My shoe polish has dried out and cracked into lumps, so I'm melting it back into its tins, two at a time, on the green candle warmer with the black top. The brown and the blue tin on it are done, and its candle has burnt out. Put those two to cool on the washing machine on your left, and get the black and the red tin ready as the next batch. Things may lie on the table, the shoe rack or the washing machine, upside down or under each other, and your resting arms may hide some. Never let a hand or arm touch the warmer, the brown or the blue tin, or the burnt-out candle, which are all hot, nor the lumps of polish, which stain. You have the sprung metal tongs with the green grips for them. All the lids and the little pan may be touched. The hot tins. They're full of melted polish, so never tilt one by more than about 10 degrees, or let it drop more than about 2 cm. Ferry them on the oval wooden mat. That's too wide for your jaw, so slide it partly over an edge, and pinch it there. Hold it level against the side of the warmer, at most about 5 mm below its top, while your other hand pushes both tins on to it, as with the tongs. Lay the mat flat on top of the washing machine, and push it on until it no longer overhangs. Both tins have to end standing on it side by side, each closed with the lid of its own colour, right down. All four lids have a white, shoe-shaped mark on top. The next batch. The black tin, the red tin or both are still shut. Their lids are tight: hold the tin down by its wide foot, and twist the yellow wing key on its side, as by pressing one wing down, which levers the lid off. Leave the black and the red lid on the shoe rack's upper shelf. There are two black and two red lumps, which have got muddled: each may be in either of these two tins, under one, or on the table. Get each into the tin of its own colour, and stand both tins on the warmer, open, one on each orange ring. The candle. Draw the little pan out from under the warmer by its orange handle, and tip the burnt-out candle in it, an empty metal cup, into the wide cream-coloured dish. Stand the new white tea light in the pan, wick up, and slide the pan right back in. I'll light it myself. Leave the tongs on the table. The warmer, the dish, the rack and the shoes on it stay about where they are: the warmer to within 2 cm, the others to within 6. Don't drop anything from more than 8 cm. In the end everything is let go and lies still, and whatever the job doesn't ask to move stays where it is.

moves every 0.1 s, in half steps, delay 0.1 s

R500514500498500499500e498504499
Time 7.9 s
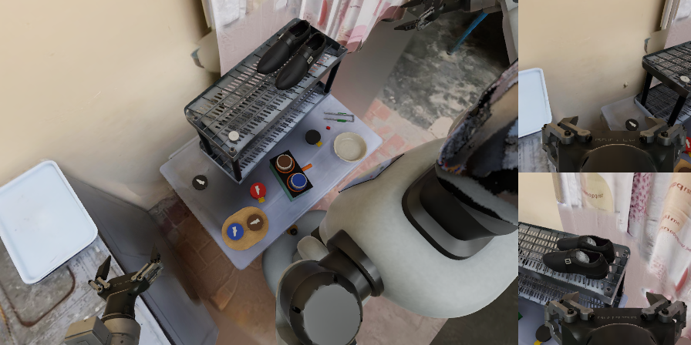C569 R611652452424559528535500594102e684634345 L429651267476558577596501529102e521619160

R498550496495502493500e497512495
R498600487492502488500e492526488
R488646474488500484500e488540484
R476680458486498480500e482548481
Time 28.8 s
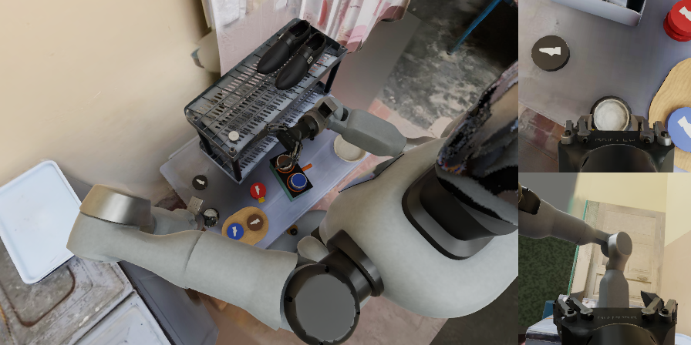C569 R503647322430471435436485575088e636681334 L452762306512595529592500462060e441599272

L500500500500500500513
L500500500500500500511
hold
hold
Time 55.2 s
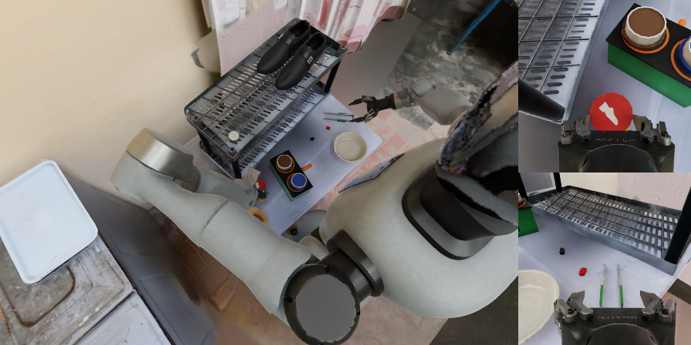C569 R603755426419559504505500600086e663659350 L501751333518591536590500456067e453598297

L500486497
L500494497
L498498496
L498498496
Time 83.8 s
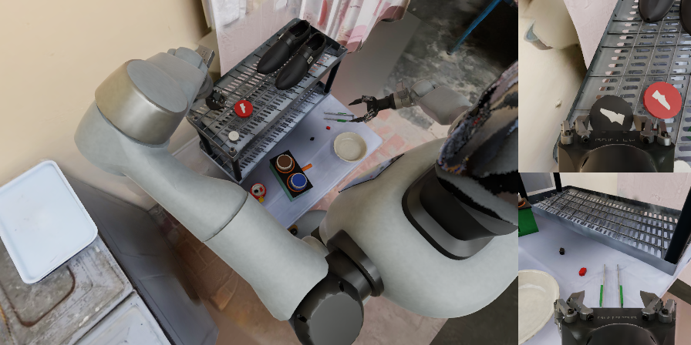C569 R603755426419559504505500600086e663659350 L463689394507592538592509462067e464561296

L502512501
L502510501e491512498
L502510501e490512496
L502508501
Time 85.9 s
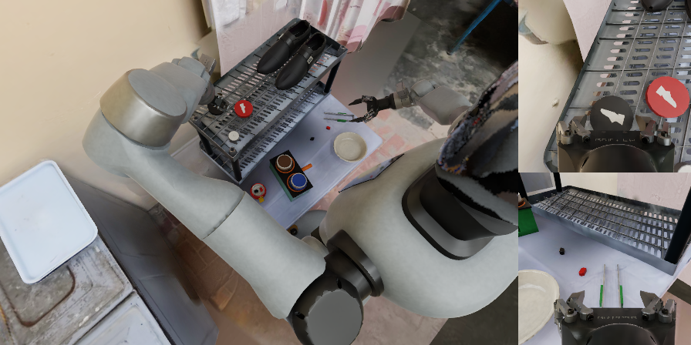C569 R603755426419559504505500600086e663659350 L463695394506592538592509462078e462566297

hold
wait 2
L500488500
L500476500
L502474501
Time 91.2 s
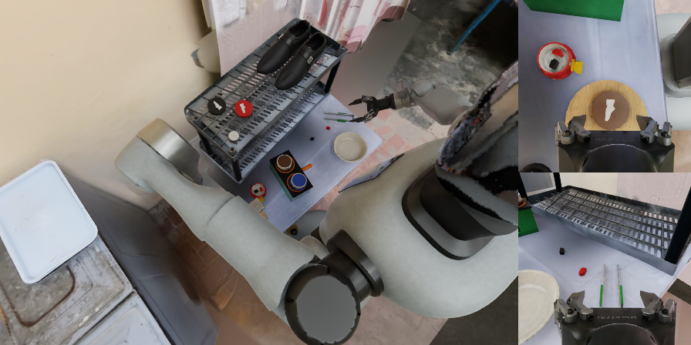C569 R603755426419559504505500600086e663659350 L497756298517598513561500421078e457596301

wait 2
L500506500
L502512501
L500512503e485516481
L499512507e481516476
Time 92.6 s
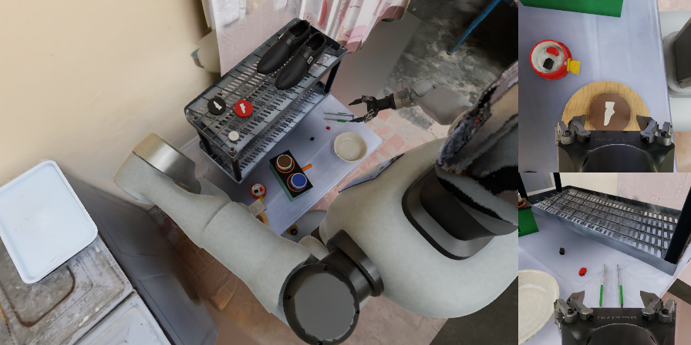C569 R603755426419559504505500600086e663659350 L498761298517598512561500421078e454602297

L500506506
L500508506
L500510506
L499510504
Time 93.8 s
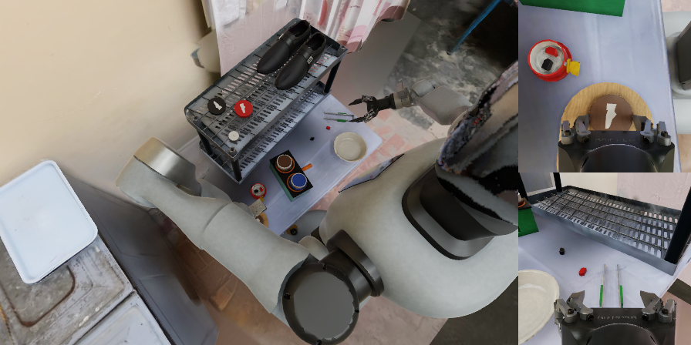C569 R603755426419559504505500600086e663659350 L499763299517598513561500421067e453604296

hold
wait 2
L498468514500490500490e492472491
L500396543500474503490e478410465
L517336560503466500490e472366438
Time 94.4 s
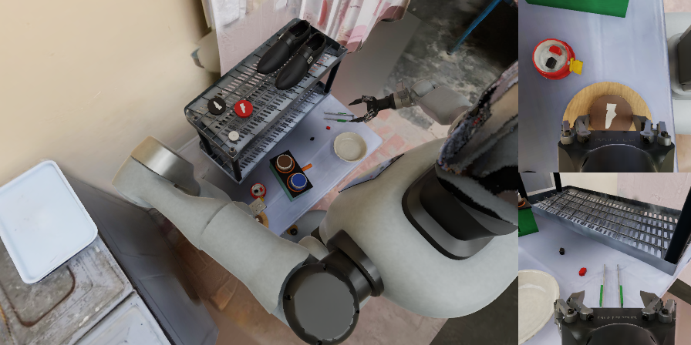C569 R603755426419559504505500600086e663659350 L497755302513598513568501427067e452598293

L536352544504474495490e480386440
L528428511501490496490e492448469
L511482499
hold
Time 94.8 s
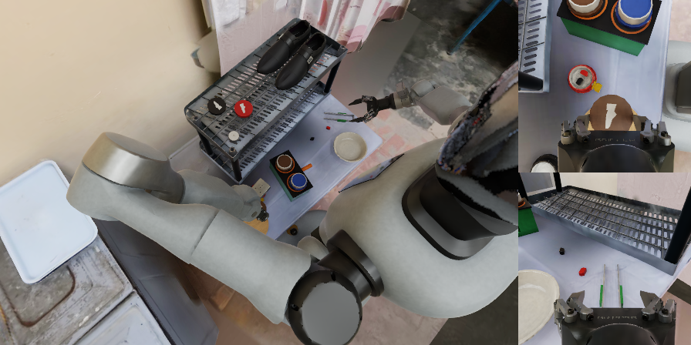C569 R603755426419559504505500600086e663659350 L501737308514598516576500435067e449583286

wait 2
L502500515502498501490e500504503
L508502552503490503490e504514514
L519500597506482505490e510528528
L534494628508476507490e515540537
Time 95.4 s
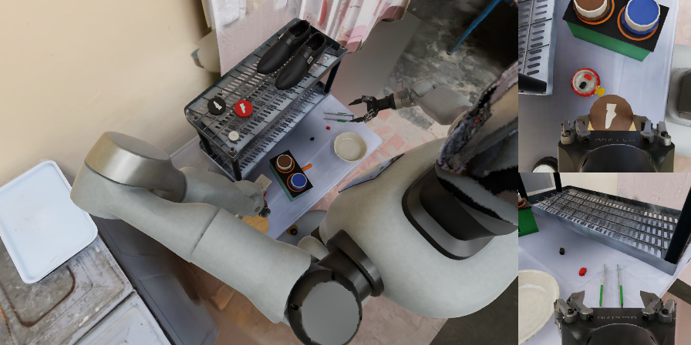C569 R603755426419559504505500600086e663659350 L503737316510598518581503441067e450586289

L556486634506474502490e518548540
L573476626503472497490e520550538
L579470604500474494490e519548533
L573472577498482493490e516540527
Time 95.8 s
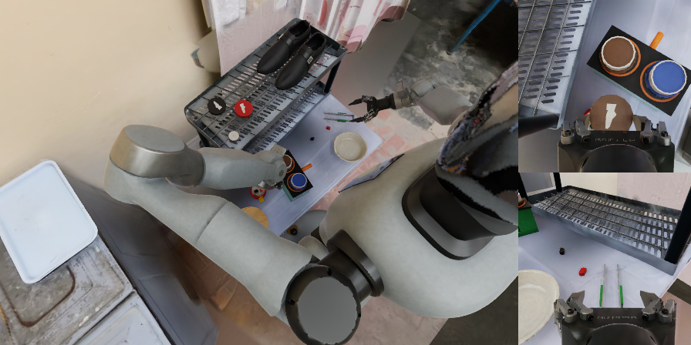C569 R603755426419559504505500600086e663659350 L516732340507598520591503458067e453594295

L548482548498490493490e511526518
L518492521e505512507
L502500507
hold
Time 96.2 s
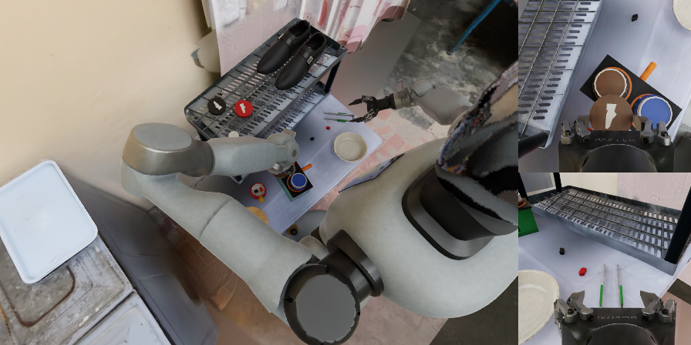C569 R603755426419559504505500600086e663659350 L523730345509598520592499462067e454598298

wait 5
L504504511504500498490
L508508521508500497490
L507506517507500498490e518484521
L507506517507498498490e520478526
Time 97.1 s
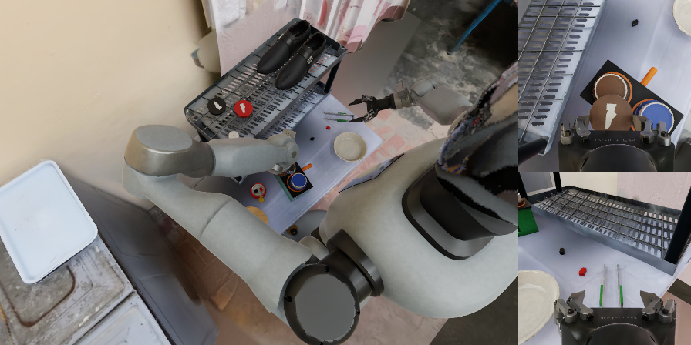C569 R603755426419559504505500600086e663659350 L524731348510597523593499462067e455599299

L504508522508500499490
L505512518507500498490
L508510518505500497490
L507508517505500497490
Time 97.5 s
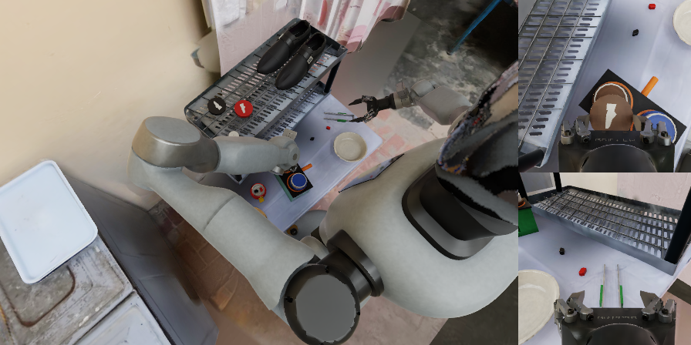C569 R603755426419559504505500600086e663659350 L526733352512595529593500462067e457598302

L505506515507500498490
L506508511
L503510508504500498490
L502510510
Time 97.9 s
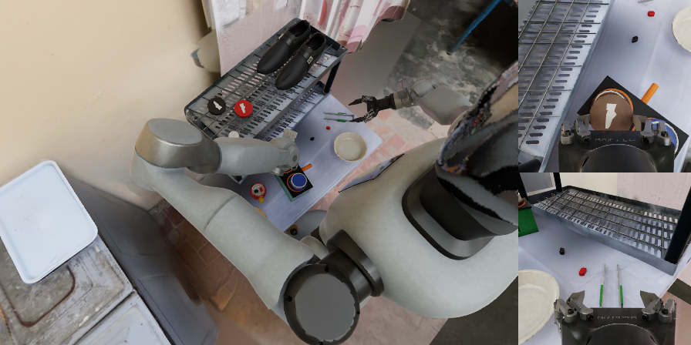C569 R603755426419559504505500600086e663659350 L527734355513594533593500462067e458600302

L502510507501500498490e506500508
L502506507e506496508
L500506506
L498508506
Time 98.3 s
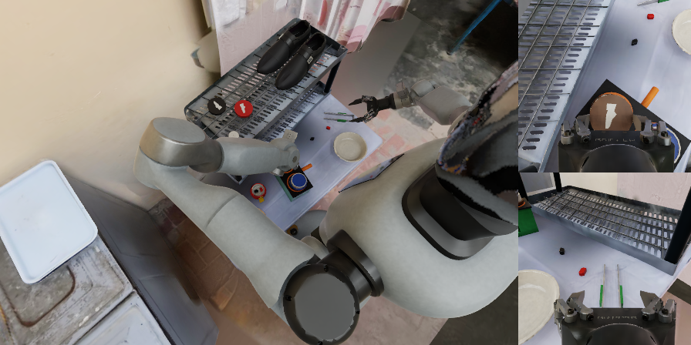C569 R603755426419559504505500600086e663659350 L528735357513593533593500462067e459601303

L500510503
L500508503
L502506504
L502506507499500502490
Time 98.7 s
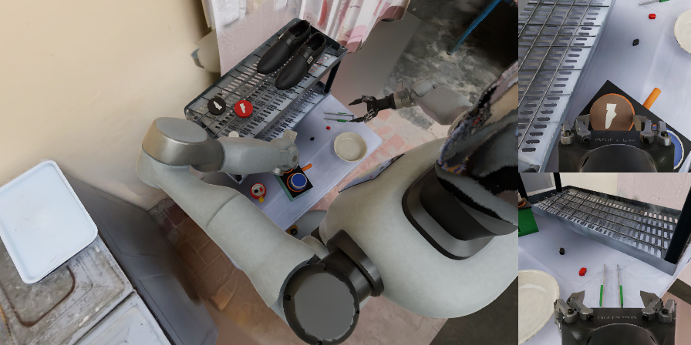C569 R603755426419559504505500600086e663659350 L528737358513593533593500462067e460602304

L503504505
L502504504492500503490
L500508500485500505490
L500504506489500504490
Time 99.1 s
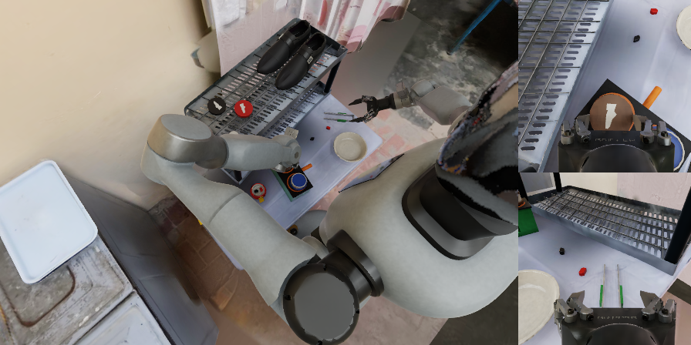C569 R603755426419559504505500600086e663659350 L528738358511595529593500463067e462602306

L497506503489500504490
L497508500486500507490
L500504506493500505490
L498500506
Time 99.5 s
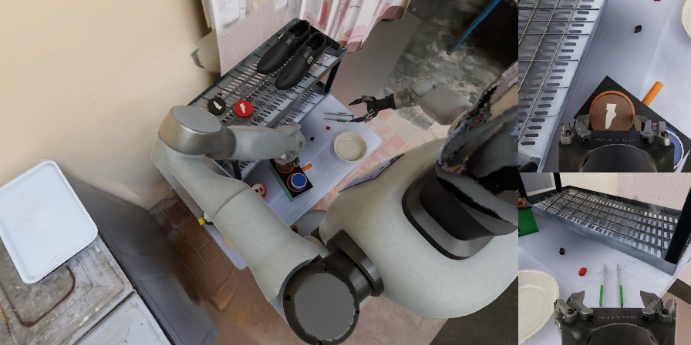C569 R603755426419559504505500600086e663659350 L529739358508598520593500462067e466602310

Le505492504
Le505492504
hold
hold
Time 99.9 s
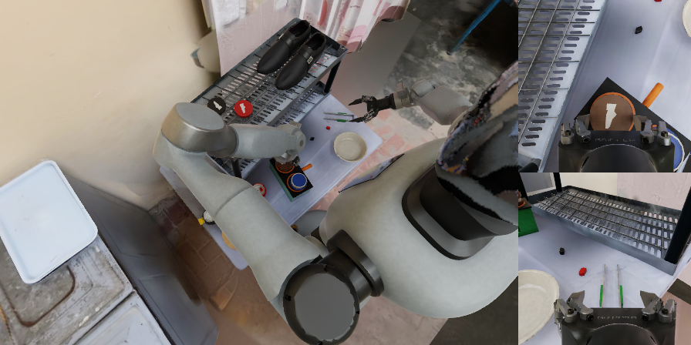C569 R603755426419559504505500600086e663659350 L528739358508598520593500463067e467601311

hold
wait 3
L500500500500502500514
L500500500500502500513
L500500500500500500510
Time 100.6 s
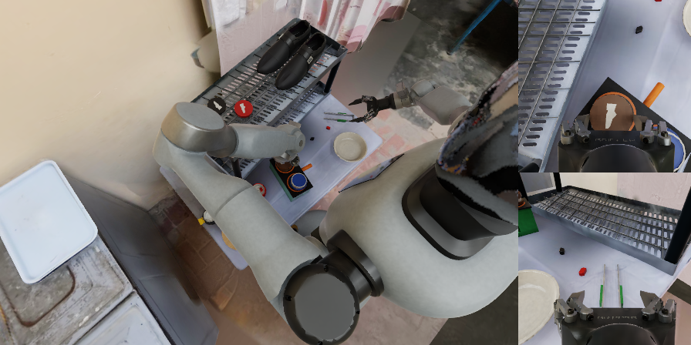C569 R603755426419559504505500600086e663659350 L528739358508598520593500462076e467601311

hold
hold
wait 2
L501494498
L500486497
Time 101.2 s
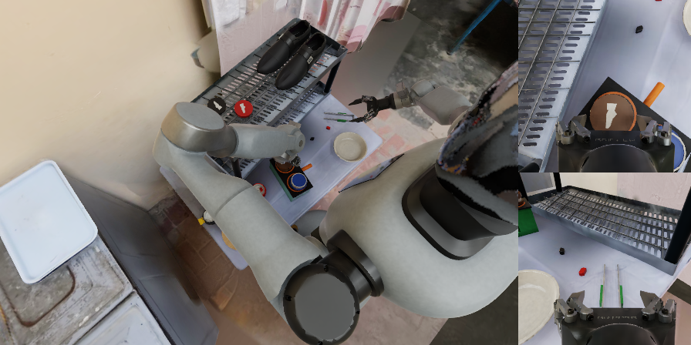C569 R603755426419559504505500600086e663659350 L528739358508598520593500462078e466600311

L501476496
L498472493
L500472494
L500478494
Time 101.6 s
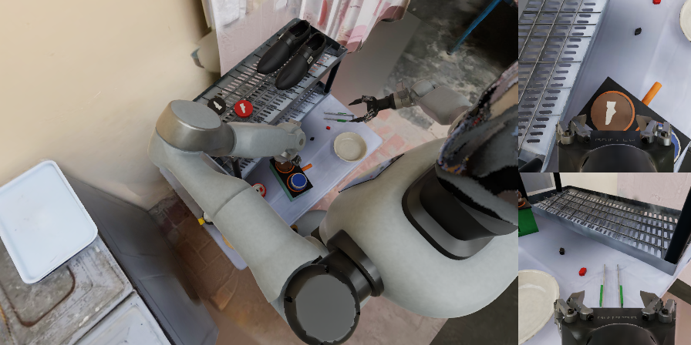C569 R603755426419559504505500600086e663659350 L527734357508598520593500462078e465597310

L500482494
L500490494
L501496498
hold
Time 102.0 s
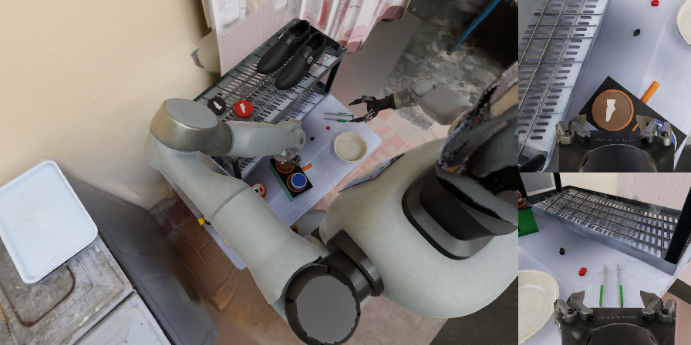C569 R603755426419559504505500600086e663659350 L527732356508598520593500462078e464594308

hold
L485496487e494488492
L450492454503504503500e478458473
L416484413506508502500e463428449
L420476376501510498500e457416433
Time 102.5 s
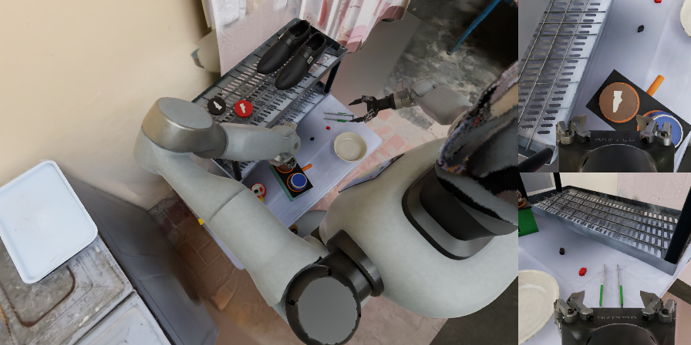C569 R603755426419559504505500600086e663659350 L518730349507597523592503460078e461588304

L443470373500508494500e465422434
L477476408500504494500e480448453
L496488454e492478479
L505496486
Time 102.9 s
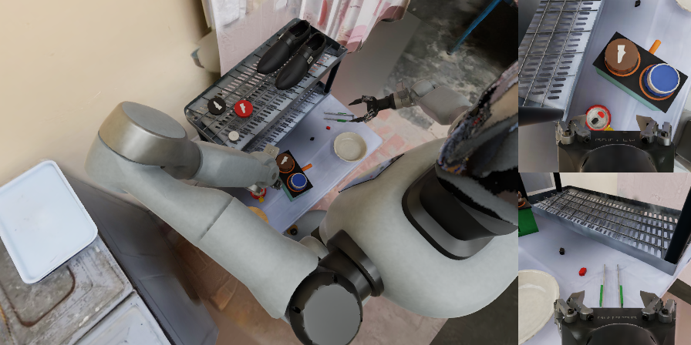C569 R603755426419559504505500600086e663659350 L510726331511597523590500457078e456577295

hold
hold
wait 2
L487508499e494504495
L458532493506498500500e486518488
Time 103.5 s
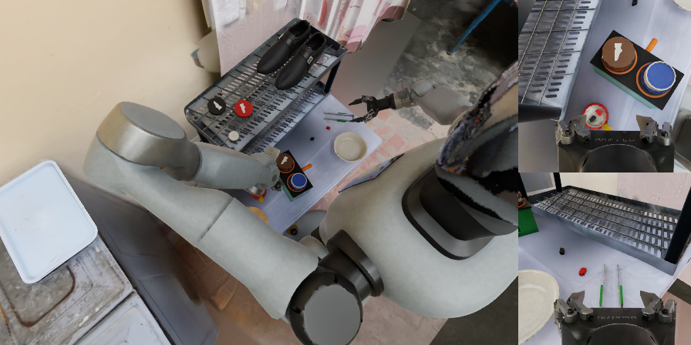C569 R603755426419559504505500600086e663659350 L510726331511597523590500456078e454578293

L418564478511496502500e476534479
L389588445510498504500e470548471
L381598409507502504500e465554464
L390596374504506501500e466558460
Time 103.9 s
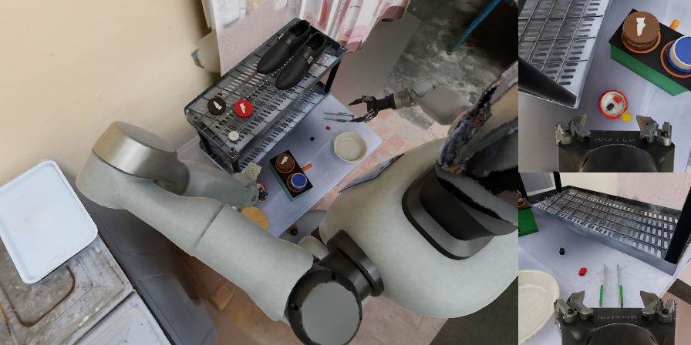C569 R603755426419559504505500600086e663659350 L491741323511594532590505456078e450585288

L412586346500510497500e470554458
L434568339497514495500e475548459
L458546357494512495500e481536467
L475526407494508495500e489522479
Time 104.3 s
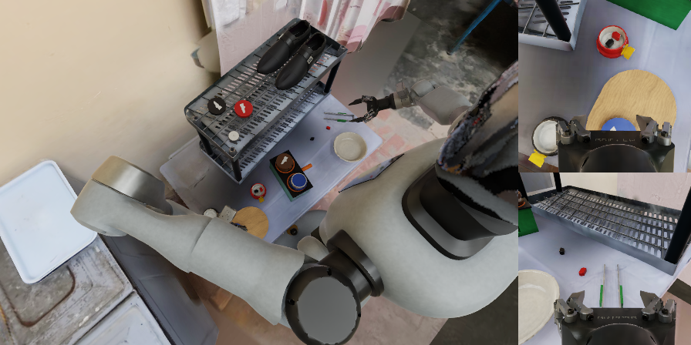C569 R603755426419559504505500600086e663659350 L479754296516594531586502449078e445594281

L489512461e497510492
L491504495
hold
hold
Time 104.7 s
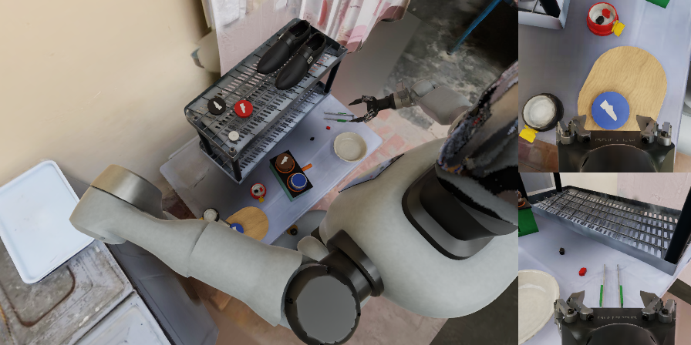C569 R603755426419559504505500600086e663659350 L477756287519594529585499447078e444596279

hold
L502508501
L503512503
L503512505
L499512507
L499512507
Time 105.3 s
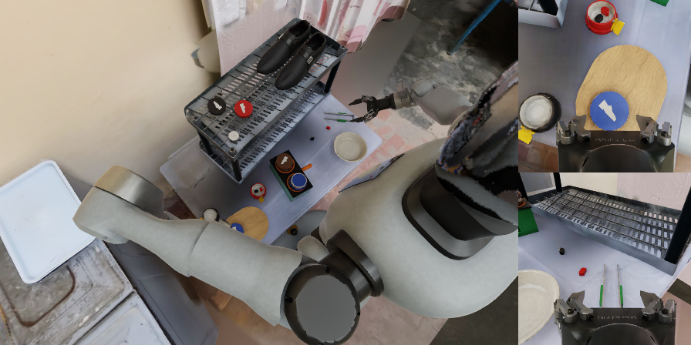C569 R603755426419559504505500600086e663659350 L478758288519594529585499447078e444598279

L500510506
L502510507
L502510507
L500510506
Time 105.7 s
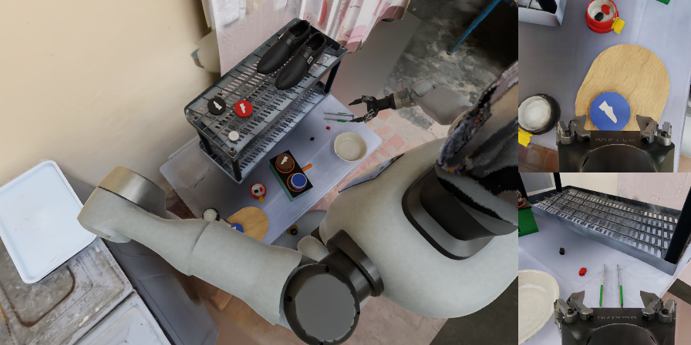C569 R603755426419559504505500600086e663659350 L478760289519594529585499447078e444600280

L500510506
L500510506
L500506506
L502506504
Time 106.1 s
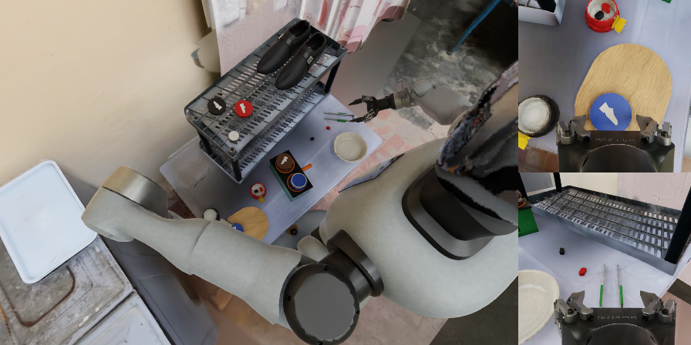C569 R603755426419559504505500600086e663659350 L478761289519594529585499447078e444602281

L502508504
L502510504
L500510506
L500508506
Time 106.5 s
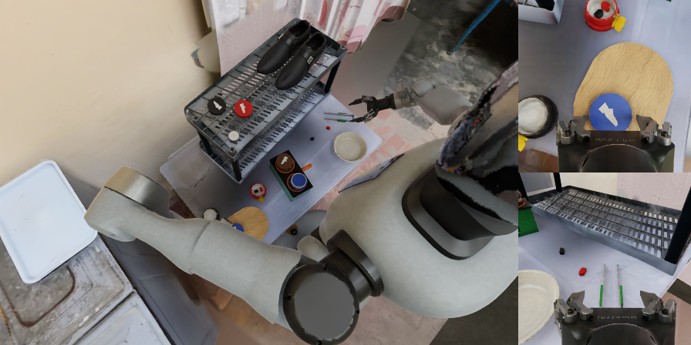C569 R603755426419559504505500600086e663659350 L479763289519594529585499447078e444603281

L500504506502500501479
L500502503502500501479
L502500501500500500485
L503500503500500500491
